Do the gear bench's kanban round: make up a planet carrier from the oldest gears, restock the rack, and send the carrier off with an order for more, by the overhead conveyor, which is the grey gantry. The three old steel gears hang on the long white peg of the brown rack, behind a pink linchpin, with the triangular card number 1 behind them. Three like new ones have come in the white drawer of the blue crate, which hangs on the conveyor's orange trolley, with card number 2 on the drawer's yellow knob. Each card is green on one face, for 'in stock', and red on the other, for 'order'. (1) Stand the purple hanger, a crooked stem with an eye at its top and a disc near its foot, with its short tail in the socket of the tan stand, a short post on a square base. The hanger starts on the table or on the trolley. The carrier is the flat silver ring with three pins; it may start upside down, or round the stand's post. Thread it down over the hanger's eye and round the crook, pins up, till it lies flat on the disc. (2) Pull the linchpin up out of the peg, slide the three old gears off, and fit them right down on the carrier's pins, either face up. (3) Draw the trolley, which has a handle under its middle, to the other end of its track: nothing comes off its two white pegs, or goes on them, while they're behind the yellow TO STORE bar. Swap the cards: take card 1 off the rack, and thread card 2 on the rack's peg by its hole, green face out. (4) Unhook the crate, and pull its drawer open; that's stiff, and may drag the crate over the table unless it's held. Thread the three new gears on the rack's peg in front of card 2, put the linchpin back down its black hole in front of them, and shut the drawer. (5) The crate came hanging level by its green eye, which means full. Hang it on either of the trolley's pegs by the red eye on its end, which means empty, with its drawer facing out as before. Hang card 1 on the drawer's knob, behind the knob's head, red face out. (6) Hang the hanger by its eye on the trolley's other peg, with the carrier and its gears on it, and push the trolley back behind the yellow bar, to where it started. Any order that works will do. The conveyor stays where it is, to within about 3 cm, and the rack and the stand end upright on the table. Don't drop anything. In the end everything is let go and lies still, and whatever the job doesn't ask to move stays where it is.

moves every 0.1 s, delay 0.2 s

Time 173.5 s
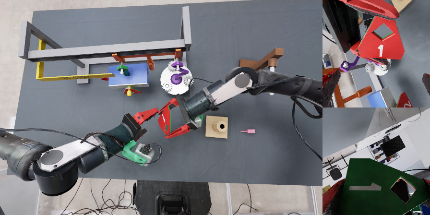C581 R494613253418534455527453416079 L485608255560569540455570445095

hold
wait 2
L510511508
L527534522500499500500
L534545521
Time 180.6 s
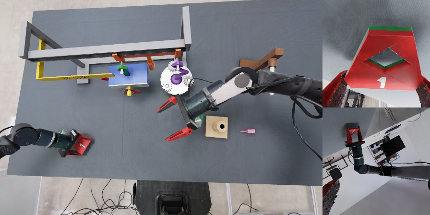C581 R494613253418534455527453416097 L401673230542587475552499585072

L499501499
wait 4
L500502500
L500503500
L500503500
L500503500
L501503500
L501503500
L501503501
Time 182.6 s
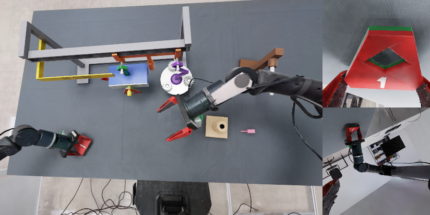C581 R494613253418534455527453416097 L401675229543587475550500586072

L502503501
L502503500
L502504501
L501504501
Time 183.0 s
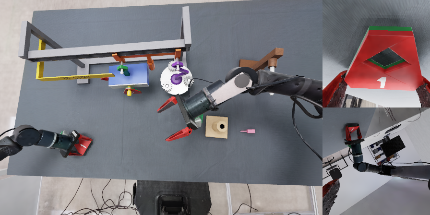C581 R494613253418534455527453416097 L401676229543587475550500586072

L501504501
L501503501
L502502501
L502502501
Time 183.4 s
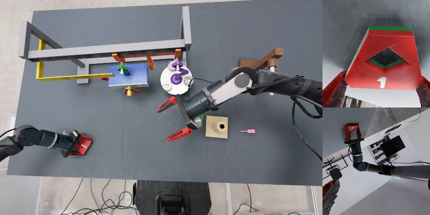C581 R494613253418534455527453416097 L400677229543587475550500586072

L501501501
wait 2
L501502501
L501503500
L501503500
L500503500
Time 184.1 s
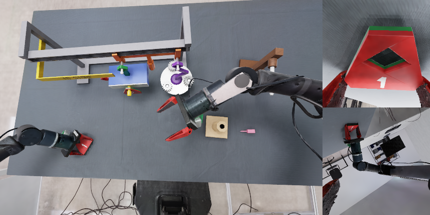C581 R494613253418534455527453416097 L401678229543587475551500586072

L500503500
L500500500
hold
hold
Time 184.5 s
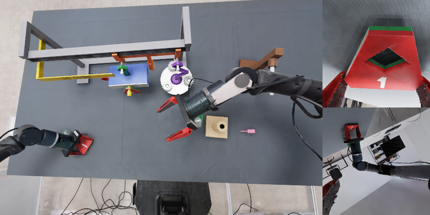C581 R494613253418534455527453416097 L401678229543587475551500586072

hold
L500500500500500500524
L500500500500500500524
L500500500500500500518
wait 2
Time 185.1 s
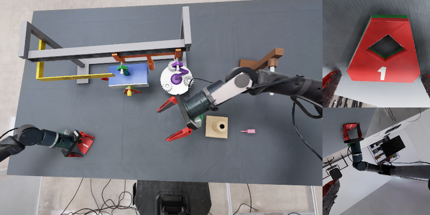C581 R494613253418534455527453416097 L401678229543587475552500586094

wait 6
L503500499500501500500
L510498495500504501500
L520495490500508503500
L529491486500512505500
L534487485502514506500
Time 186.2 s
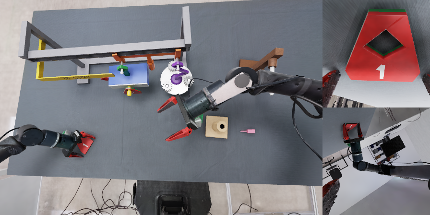C581 R494613253418534455527453416097 L404678228539588473555501584095

L537482487506515506500
L537479488509514507500
L537476491513513507500
L537473494516512505500
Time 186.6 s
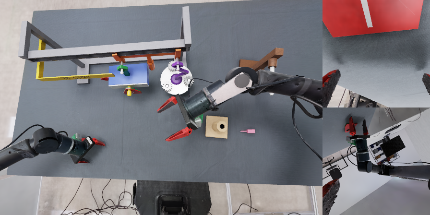C581 R494613253418534455527453416097 L417673221525593473568503573095

L536470496518509503500
L533468498518507500500
L530468498517505498500
L524471499516502498500
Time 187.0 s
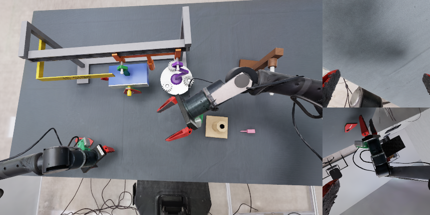C581 R494613253418534455527453416097 L432662219518598493576491564095

L519476499512502497500
L512484499507502498500
L504493501504500499500
L500498502
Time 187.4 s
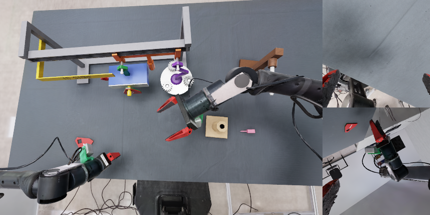C581 R494613253418534455527453416097 L439653218521597508577478560095

L498499501
hold
hold
L499500502
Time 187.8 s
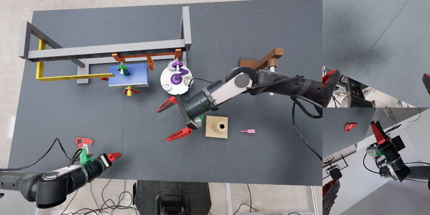C581 R494613253418534455527453416097 L440653218522597510577477559095

L500502507502501501500
L500504513505501501500
L500507520508502502500
L501510524509503502500
L503512529510503502500
L503513533512503503500
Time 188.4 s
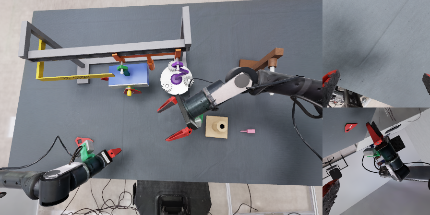C581 R494613253418534455527453416097 L440654226521596520579472555095

L504514536514503504500
L504514538515504504500
L505514539516504505500
L504513540517503506500
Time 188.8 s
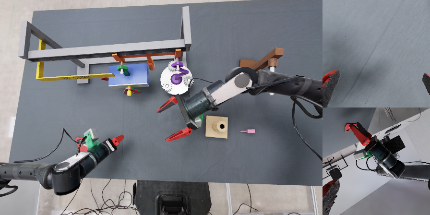C581 R494613253418534455527453416097 L441659241518591538583465544095

L507512539517504507500
L507511538518504507500
L508510537519504508500
L508509533518503509500
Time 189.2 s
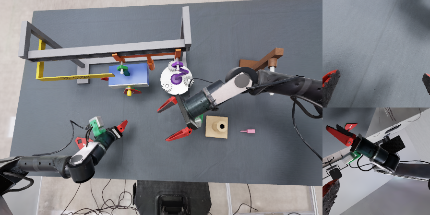C581 R494613253418534455527453416097 L443662259512578561588463530095

L509506529518503509500
L511504526519503510500
L510503522519502510500
L512501517518502510500
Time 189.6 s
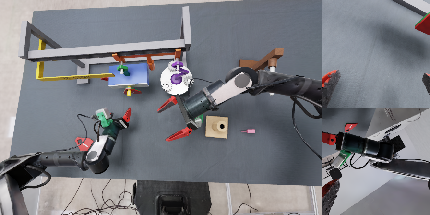C581 R494613253418534455527453416097 L445662273506558581594469515095

L512499513517502510500
L513498509517501510500
L513497506516500510500
L514497502515500509500
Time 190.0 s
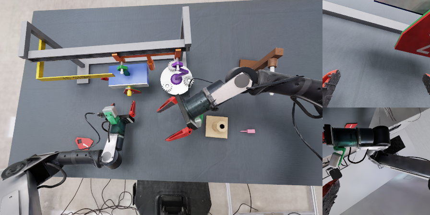C581 R494613253418534455527453416097 L449660280502534594598480506095

L514496499514500509500
L513496496512500508500
L513496495511500507500
L511496494510499506500
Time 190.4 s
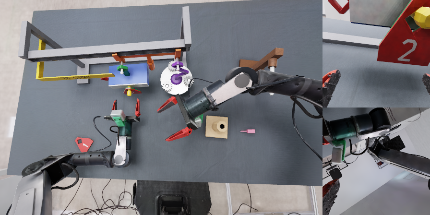C581 R494613253418534455527453416097 L453657281499513599600492502095

L510497494509499505500
L508498494507499505500
L506499495504499504500
L503500497
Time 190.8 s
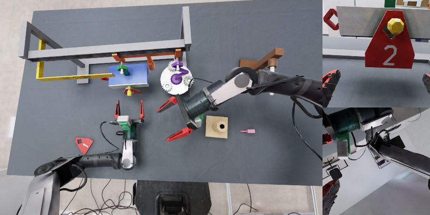C581 R494613253418534455527453416097 L457654279498499600600499502095

hold
hold
hold
hold
